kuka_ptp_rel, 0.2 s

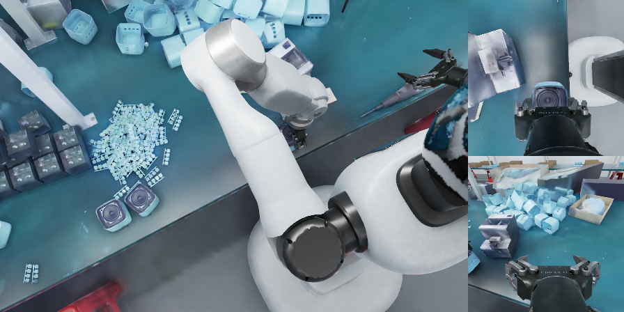R joints -121 73 71 134 21 -31 -37, 295 -345 200, 78 21 -58, 25 -97 -2, 102. L joints 144 88 -66 -108 -101 36 -6, 291 15 55, 0 0 -100, -100 5 0, 73. Camera 17 353 1317, 23 -12 -97, -46 -89 1

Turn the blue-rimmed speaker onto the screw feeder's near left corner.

L: PTP_REL {A1 0.44, A2 0.37, A3 0.14, A4 0.23, A5 0.31, A6 -0.25, A7 -0.25}
L: GRIP(55.7)
